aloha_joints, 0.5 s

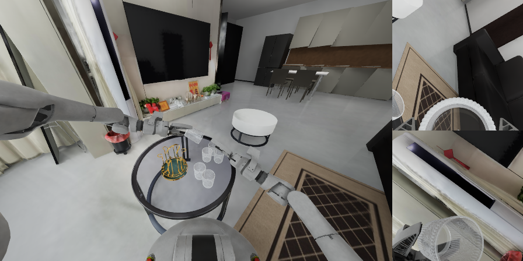R joints -68 -24 4 -110 74 -29 33, 524 -79 299, 68 71 17, 52 -31 -80, 113. L joints -57 48 142 -71 -131 28 -59, 599 74 340, 21 -94 -27, -44 -34 83, 71. Base. Camera 43 25 696, 84 0 -54, 0 -100 -1
[-0.990, 0.832, 2.480, -1.242, -2.282, 0.486, -1.025, 0.59, -1.188, -0.423, 0.078, -1.919, 1.294, -0.504, 0.569, 0.94, 0.000, 0.000, 0.000]

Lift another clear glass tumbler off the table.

[-1.132, 0.603, 2.526, -1.093, -1.961, 0.498, -1.041, 0.47, -1.289, -0.648, 0.128, -2.099, 1.049, -0.517, 0.503, 0.95, 0.000, 0.000, -0.001]
